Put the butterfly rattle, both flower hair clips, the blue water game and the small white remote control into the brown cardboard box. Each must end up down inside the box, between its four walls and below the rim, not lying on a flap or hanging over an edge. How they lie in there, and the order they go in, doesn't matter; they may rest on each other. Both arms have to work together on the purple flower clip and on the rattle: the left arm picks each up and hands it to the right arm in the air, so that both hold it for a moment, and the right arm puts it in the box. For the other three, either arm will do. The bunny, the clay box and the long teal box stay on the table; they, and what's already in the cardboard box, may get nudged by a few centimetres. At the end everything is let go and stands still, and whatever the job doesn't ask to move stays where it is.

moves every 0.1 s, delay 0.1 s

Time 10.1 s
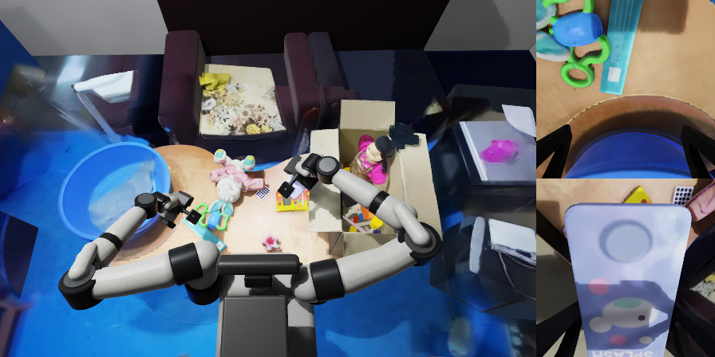C563 R528735372502599517426490566068e583667294 L412768350500600501452501412089e394673273

R536483505503521505490
R535485504503521505490
R537487504503521505490
R538489503502521505490
R538491503502521506490
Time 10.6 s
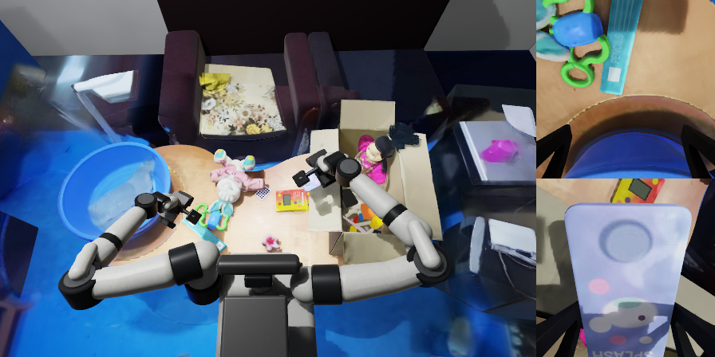C563 R544729373500598519453483587068e585666283 L412768350500600501452501412089e394673273

R538492502502521506490
R538494501502521506490
R538495501502521506490
R538497500502521506490
R538499499502521506490
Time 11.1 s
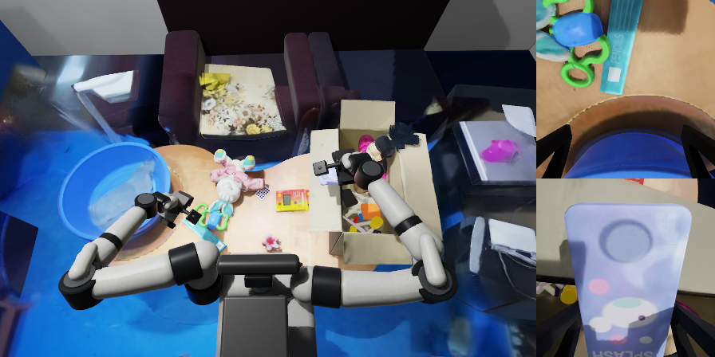C563 R561726373496598521487479597068e586667275 L412768350500600501452501412089e394673273

R537502499501521506490
R536503499500521506490
R534506499500521506490
R532508498499521505490
R530511498498521505490
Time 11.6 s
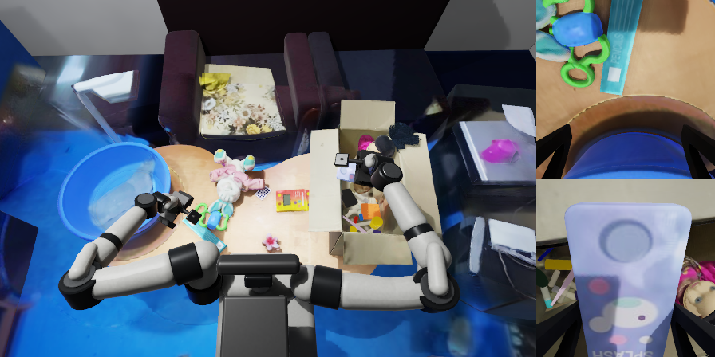C563 R576726372494597523522479595068e586668271 L412768350500600501452501412089e394673273

R528513498498521505490
R526517498498521504490
R524520497497520503490
R520526497496520503490
R516530497495520503490
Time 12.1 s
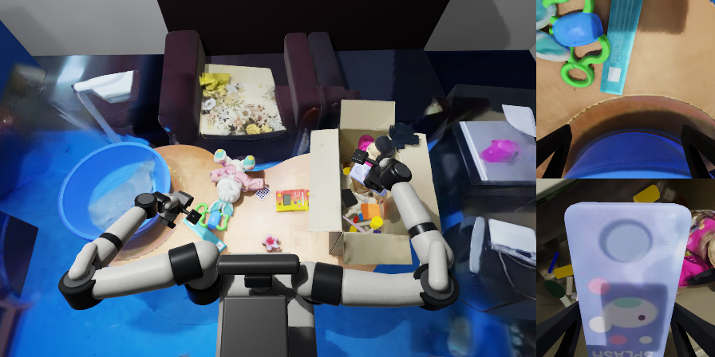C563 R589733371493597522556485582068e587669273 L412768350500600501452501412089e394673273

R509536497494519501490
R505538498494518500490
R501529498495511500490
R501530498496509499490
R502533499496512499490
